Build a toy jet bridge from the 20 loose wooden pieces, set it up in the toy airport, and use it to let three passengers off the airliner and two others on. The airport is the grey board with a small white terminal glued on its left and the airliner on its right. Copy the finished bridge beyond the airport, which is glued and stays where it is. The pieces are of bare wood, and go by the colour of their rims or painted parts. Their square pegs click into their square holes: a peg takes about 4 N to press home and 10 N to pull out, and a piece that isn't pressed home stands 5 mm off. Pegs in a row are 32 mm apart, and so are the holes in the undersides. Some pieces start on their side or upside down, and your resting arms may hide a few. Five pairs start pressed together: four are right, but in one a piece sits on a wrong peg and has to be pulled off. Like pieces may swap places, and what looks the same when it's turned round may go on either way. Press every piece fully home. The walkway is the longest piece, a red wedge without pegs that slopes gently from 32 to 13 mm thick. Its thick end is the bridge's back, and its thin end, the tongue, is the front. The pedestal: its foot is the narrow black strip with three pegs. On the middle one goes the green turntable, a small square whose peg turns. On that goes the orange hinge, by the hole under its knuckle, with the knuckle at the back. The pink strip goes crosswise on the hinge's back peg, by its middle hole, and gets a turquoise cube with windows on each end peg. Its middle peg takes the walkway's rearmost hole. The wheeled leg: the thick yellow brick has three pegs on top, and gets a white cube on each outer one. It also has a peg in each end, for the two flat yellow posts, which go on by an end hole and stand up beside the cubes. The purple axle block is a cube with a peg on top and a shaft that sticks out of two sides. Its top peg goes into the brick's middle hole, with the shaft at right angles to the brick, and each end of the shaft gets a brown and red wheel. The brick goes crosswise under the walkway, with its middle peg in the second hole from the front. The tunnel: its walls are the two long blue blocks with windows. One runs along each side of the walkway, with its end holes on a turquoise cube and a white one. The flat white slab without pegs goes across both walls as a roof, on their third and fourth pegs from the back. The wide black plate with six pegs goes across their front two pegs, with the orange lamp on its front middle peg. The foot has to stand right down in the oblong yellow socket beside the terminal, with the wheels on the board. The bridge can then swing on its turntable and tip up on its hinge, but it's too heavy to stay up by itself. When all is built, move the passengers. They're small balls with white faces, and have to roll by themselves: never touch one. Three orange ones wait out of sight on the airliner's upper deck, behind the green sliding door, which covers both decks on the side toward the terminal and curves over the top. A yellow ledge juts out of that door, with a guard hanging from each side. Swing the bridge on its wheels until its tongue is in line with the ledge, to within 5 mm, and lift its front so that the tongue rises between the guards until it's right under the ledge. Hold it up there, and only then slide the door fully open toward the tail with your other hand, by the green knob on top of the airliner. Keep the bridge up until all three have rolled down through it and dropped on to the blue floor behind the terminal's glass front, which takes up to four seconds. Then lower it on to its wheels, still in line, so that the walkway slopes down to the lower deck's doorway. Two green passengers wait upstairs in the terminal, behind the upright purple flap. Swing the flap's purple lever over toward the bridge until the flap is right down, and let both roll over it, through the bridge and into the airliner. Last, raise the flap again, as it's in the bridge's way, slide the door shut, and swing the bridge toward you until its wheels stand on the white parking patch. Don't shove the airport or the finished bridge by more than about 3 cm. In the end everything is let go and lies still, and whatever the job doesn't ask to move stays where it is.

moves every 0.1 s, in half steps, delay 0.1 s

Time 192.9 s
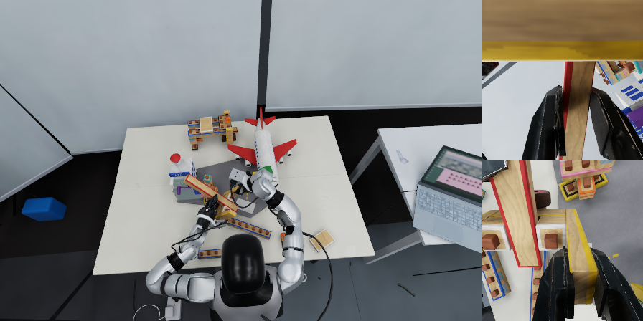C559 R485743359444582510529509595016e533715324 L462739352529508595445583510022e418739275

L496508500
L497506501
L498506499
L498506499
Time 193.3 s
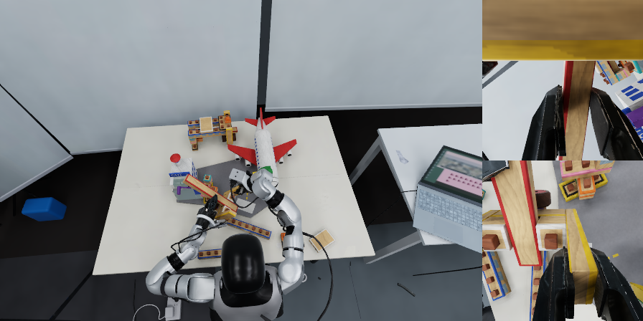C559 R485743359444582510529509595016e533715324 L462739353529507595445583511022e418739274

L498506499
L498506499
L498504499
L498504499
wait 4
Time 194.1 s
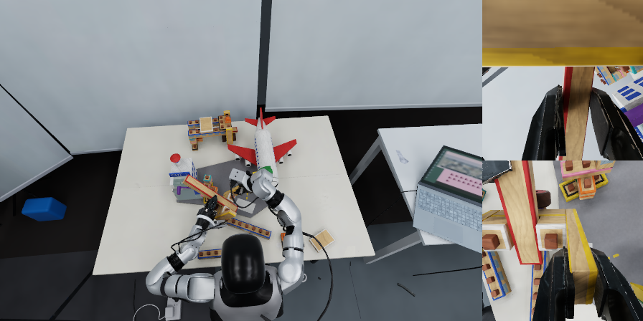C559 R485743359444582510529509595016e533715324 L462740352528509595445583509022e418739274

R502498501 L497506501499500502490
R503498502 L493514500497500505490
R503498502 L493514500
R505496503 L492520502497498505490
R507496504500504500490 L490524501494496506490
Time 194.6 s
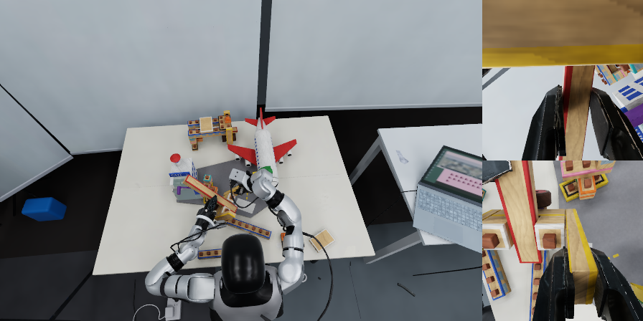C559 R485743359444582509529509595016e533715324 L461741352529508595444582510022e418739274

R507494504 L487528502494496506490
R507494504 L485530502491496507490
R505492503 L483534501490496508490
R505492503 L483536501488494509490
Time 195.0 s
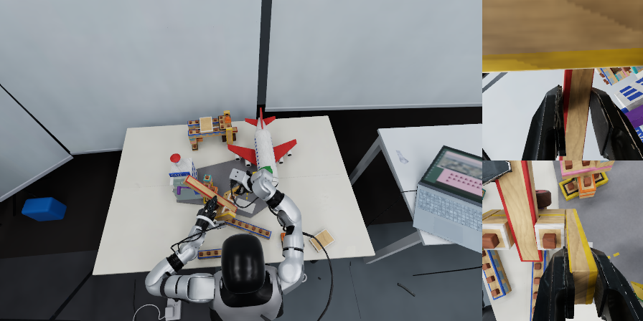C559 R485743359444582509529509595016e533715324 L461741352530508595443581511022e418739273

R505494503 L486532501490494506490
R504492505 L487530502490494506490
R502492504 L487530502488494505490
R502494504 L486530501488494505490
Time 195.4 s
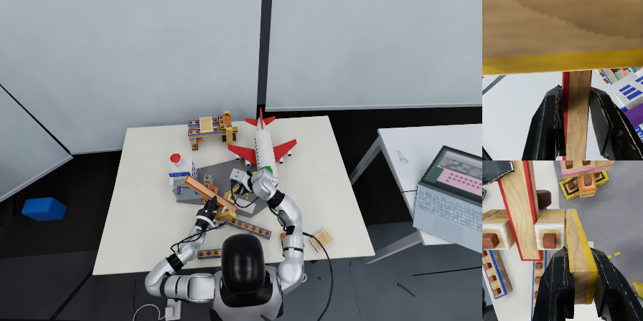C559 R485743359444582509530510595016e533715324 L461742352530507595442580512022e418739273

R502494504 L486530501489494503490
R502494504 L486530501489494503490
R501496503 L486530501486494504490
R502496504 L486532501486494504490
R501496503 L486532501486494504490
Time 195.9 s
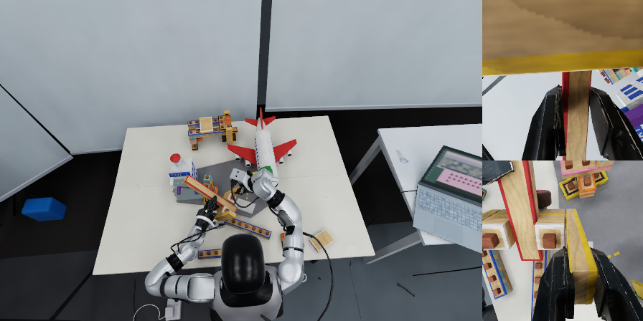C559 R485743359444582509530510595016e533715324 L461742352530507595442580513022e418739273

R501498503 L490522501491496504490
R500500500 L493516500494496503490
L496510500495498501490
R498502499500498500490 L497508501497498501490
R497504498 L498504499497498501490
R497506498 L500500500498500499490
R498506496 L503500499
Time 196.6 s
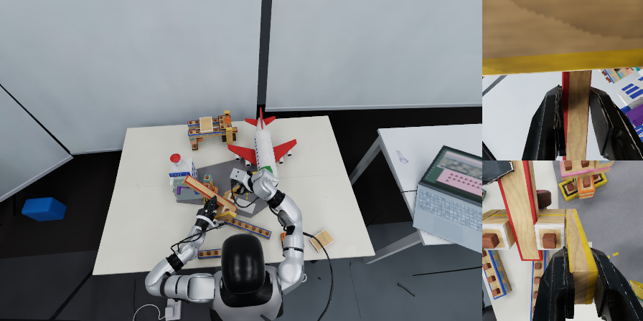C559 R485742359443582510529509595016e534715324 L461741352530506595441580513022e418739273

R498508496
R495508497 L503500499
R495508497
R495508497
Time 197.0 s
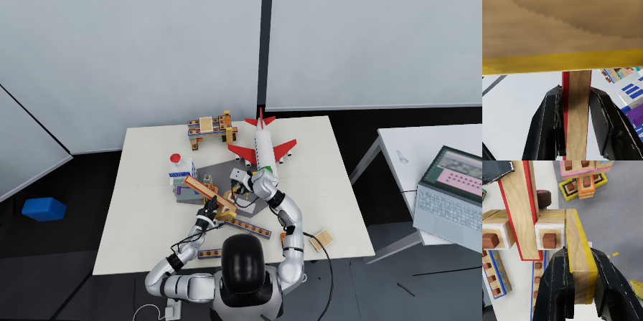C559 R485742359443582510529509595016e534715324 L461741352530506595441580513022e418739273

R496508495
R495508497
R495508497
R495508497
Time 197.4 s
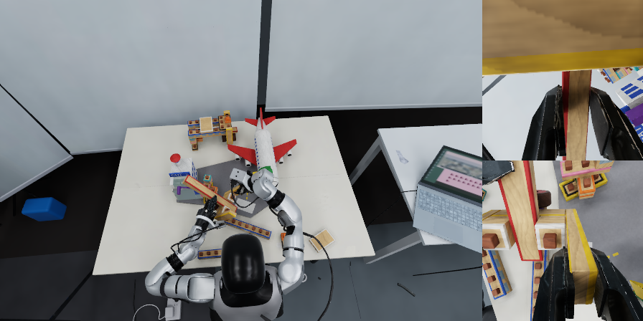C559 R485742359443582510529509595016e533715324 L461741352529507595441580512022e418739273

R498508496
R499506497
R498504496
R498502499 L503496499
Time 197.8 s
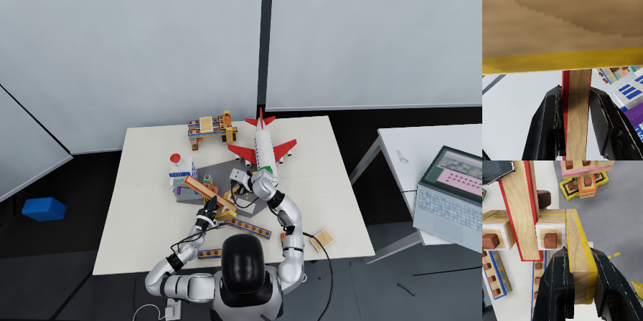C559 R485743359444582509529509595016e533715324 L461742352529508595441580511022e418739273

L503496499
L503496499
L502496501
L502496501
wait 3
L500500500
R500498500 L497502501500498500490
R500500500500500500521
R500500500500500500521
R500498500500500500517
L495502501
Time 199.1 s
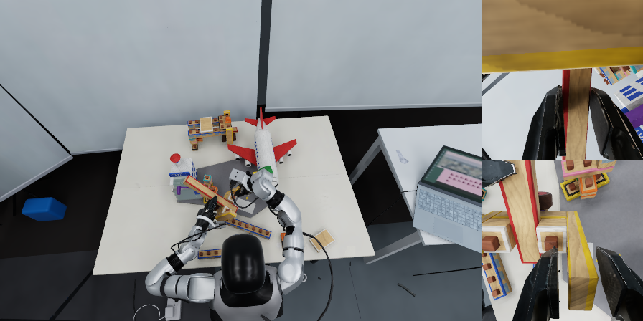C559 R485743359443582509529510595034e533716324 L461742352530508595442580512022e418739274

L496502502
L497502501
hold
R512484500506502501500
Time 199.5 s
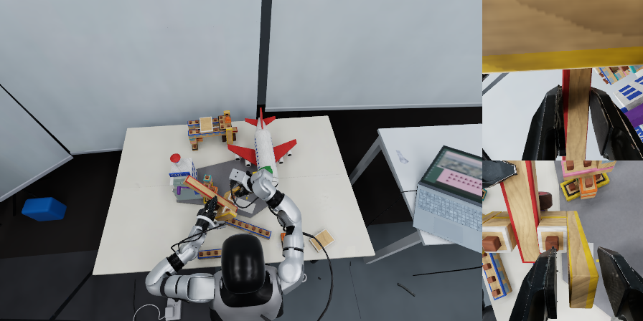C559 R485743359443582509529509595036e534715324 L461742352529508595441580511022e418739274

R522470499510502503500
R534448494517500507500
R538438490519498511500
R525456489514496508500
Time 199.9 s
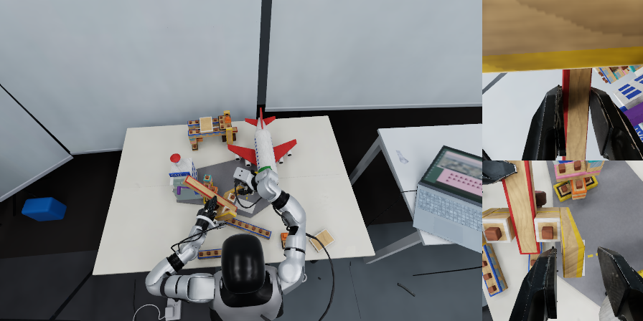C559 R490737360442580516531503595036e537714323 L461742353529508595441580511022e418739273

R506480490506496506500 L485508486484500495490
R497498494 L471518474470500492490
L460524465459498487490
L466518463459498483490
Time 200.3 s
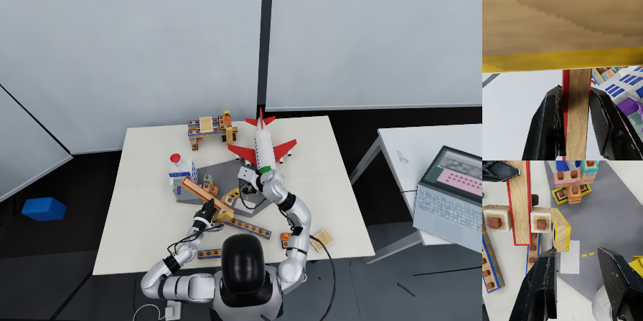C559 R492733359440578519529499596036e541713322 L457745349528519594442582501022e416734270

L470514473471492474490
L472510484484488468490
Re506490497 L483500501507482465490
Re506488497 L487498513520480470490e517576491
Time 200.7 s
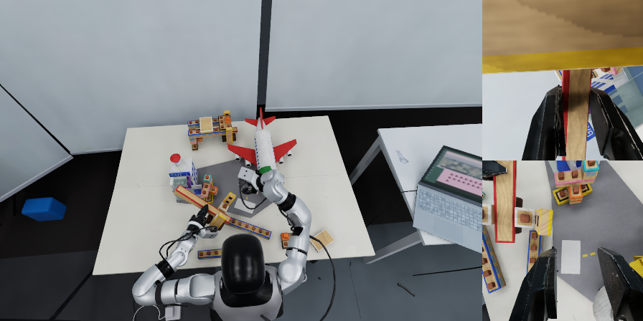C559 R492733358439577519529500596036e542713322 L452749344526530592455588484022e414728265

L501498522530478476490e528602503
R497502501 L507508520529478482490
L521522519525472489490
L537536515519468491490
